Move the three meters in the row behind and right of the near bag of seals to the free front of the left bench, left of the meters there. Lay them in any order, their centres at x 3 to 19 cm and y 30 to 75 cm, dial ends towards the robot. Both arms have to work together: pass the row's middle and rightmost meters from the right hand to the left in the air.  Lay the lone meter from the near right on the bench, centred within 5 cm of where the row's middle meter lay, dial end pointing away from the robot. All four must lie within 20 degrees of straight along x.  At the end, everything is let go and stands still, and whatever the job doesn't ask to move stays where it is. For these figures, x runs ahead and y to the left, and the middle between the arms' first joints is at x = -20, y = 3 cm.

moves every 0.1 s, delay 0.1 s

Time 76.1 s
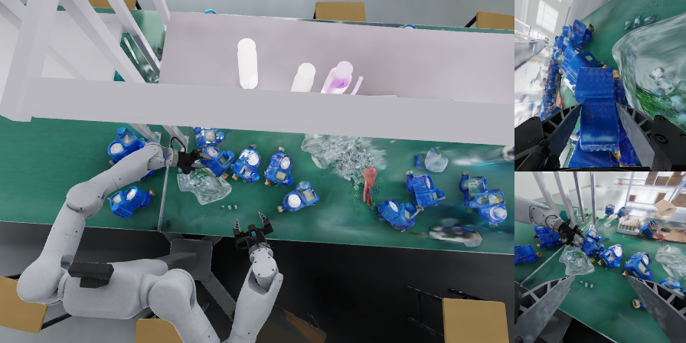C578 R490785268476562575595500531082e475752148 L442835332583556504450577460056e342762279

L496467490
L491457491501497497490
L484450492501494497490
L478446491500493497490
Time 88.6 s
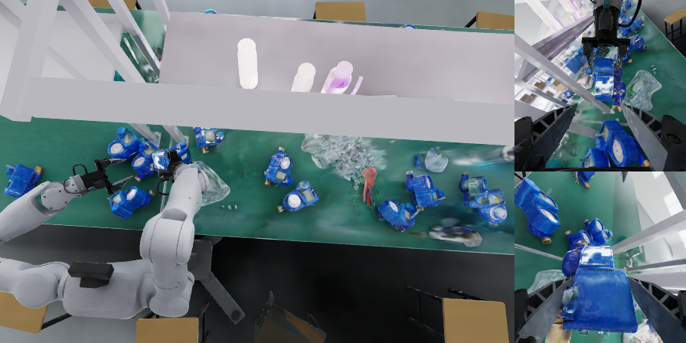C578 R406788323443567547494440579072e446682247 L375780313578541547516560422070e267738230

R477493506500489502490 L502498498
R492494506502497501490 L502498499
R499496504 L502498499
R498495504 L502498498
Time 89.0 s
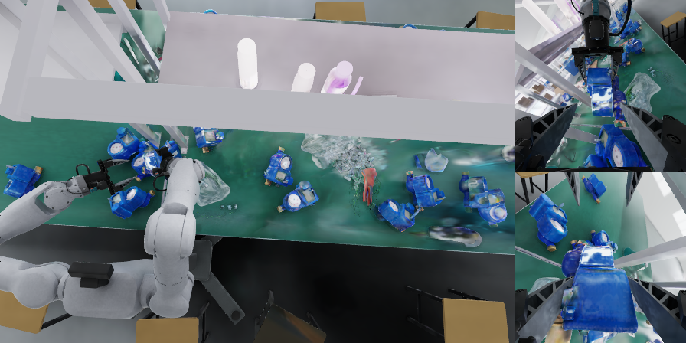C578 R399788323437568537484441579072e446684250 L376780313579540546515560422070e268738232

R498495504 L501499499
R498495504
R498495503
R498496502
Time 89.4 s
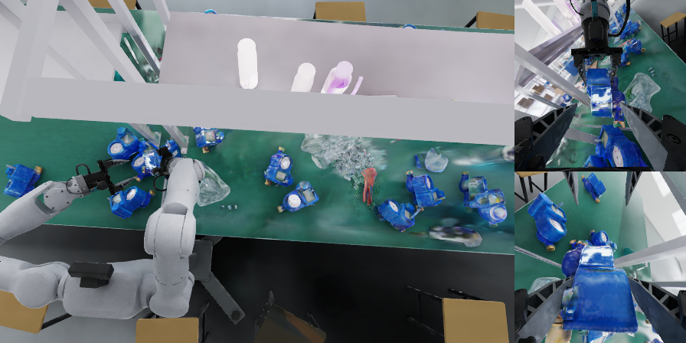C578 R399787324437567538484441579072e446684250 L376779313579540546515560422070e268738232

R499497502
R499498501
hold
hold
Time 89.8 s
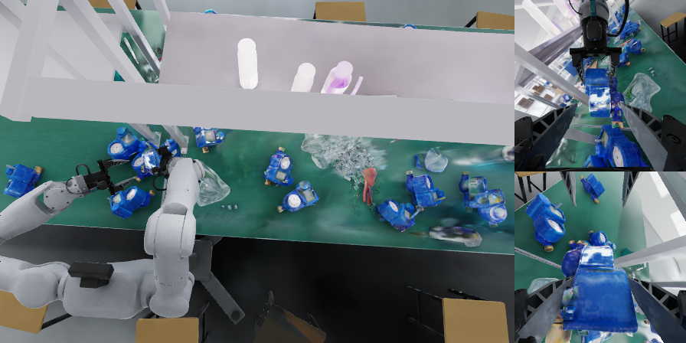C578 R398786324436567538484440578072e446684250 L376779312580540546515560422070e268738232

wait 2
L509505505
L518510510
L522513511
L521514511
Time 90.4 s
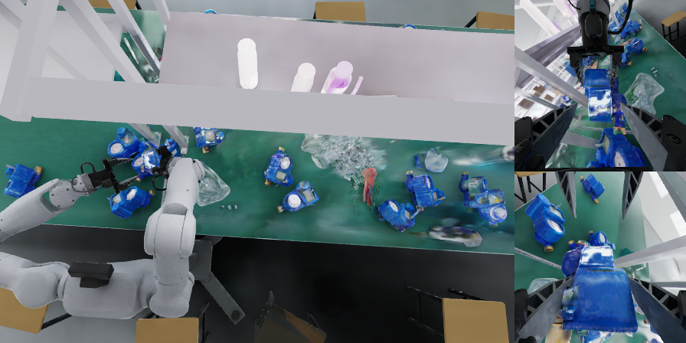C578 R398786324436567538485440578072e446684250 L381781315580539546515561422070e270738238

L518512510
L516510509
L515509509
L515509508
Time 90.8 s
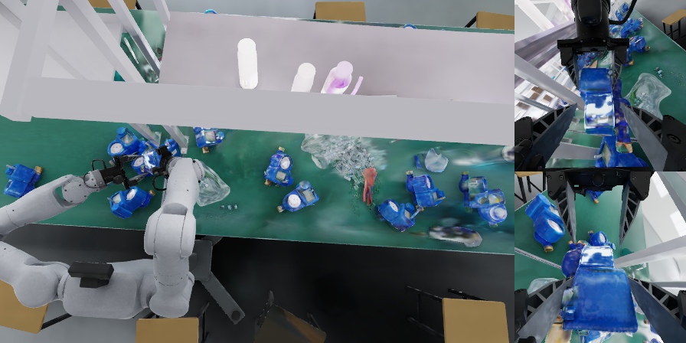C578 R398786324436567538485440578072e446684250 L388785319580539546515561422070e274739247

L514508508
L514508509
L509505506499500499460
L503502502499500499460
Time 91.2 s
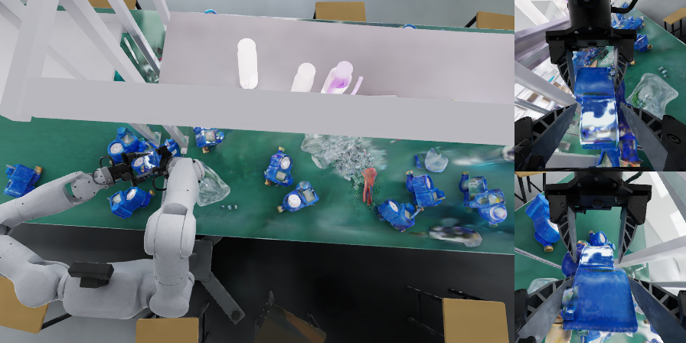C578 R398786324436567538484440578072e446684250 L394788322580539545515560422064e278739253

L500501501499500500460
L500501500499500500460
L500501500500500500460
L500501500500499500460
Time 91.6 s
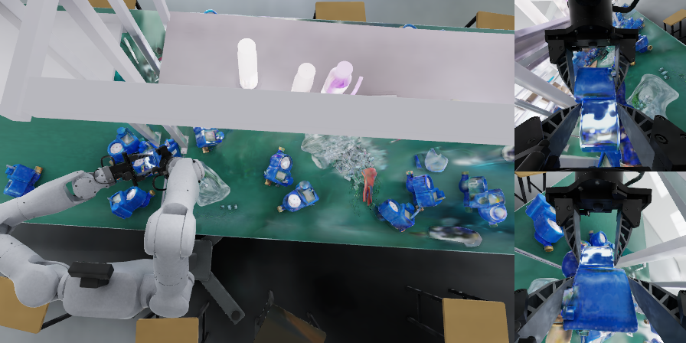C578 R398786324436567538485440579072e446684250 L394788322580539545515560421056e279740254

hold
hold
hold
hold
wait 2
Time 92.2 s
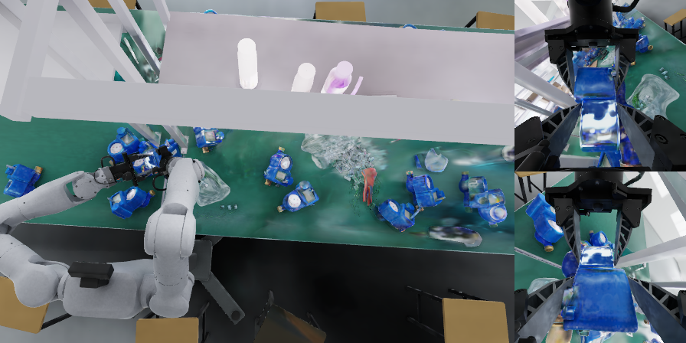C578 R398786324436567538484440578072e446684250 L394788322580539546515560422056e279740254

R500500500500500501514
R500500500500500501511
R501501500500500500509
R502503500 L502496500
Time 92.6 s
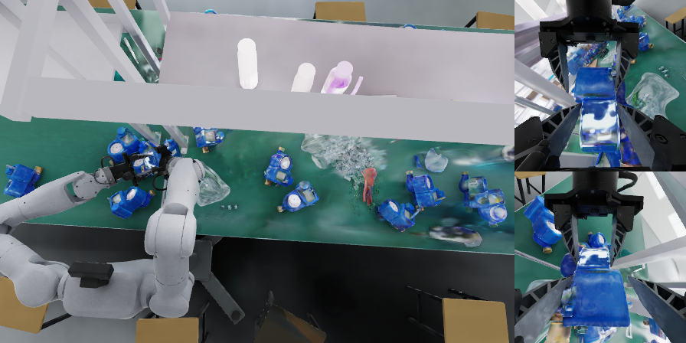C578 R398785324435565539485439578082e446684250 L393790323579540546516559421056e279740254

R502503500 L502496500
R502503500 L502496500
R502502500 L502496500
R502502499 L502496500
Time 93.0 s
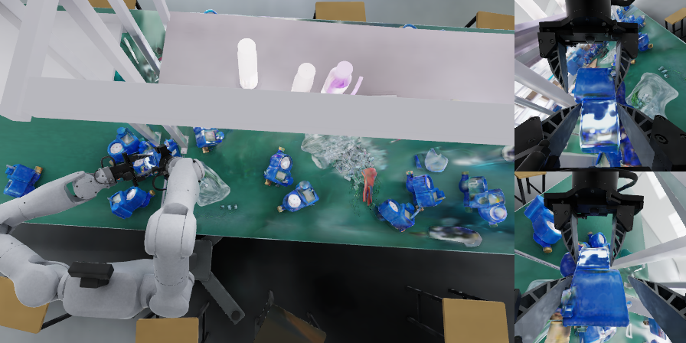C578 R398786324435566539485439578083e446684250 L394790323579540546516559421056e279740254

R501502499 L501496500
L501497500
L501497501
L501497501
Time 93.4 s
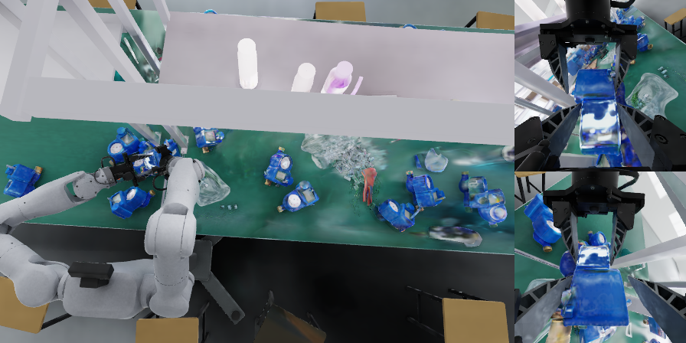C578 R398786325436566539485439578083e446684250 L394790322579540546515560421056e279740254

L500498501
hold
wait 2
R509491494
R518482488
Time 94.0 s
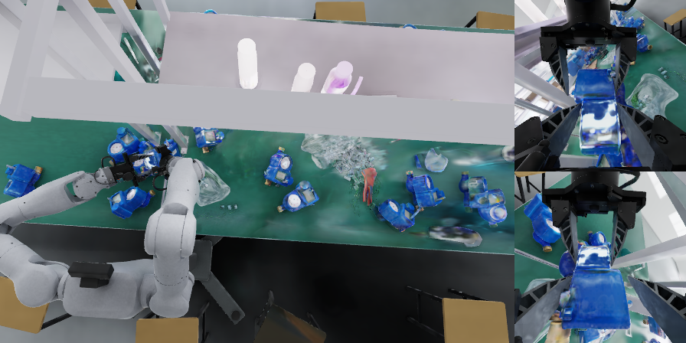C578 R399785324436566539485440578083e447683249 L394789322580540545515560421056e279740254

R523479489501503500500
R524482491501505500500
R525489492502508500500e517491477 L476503497499494502490
R527494493503511501500e518493478 L452506494499488504490
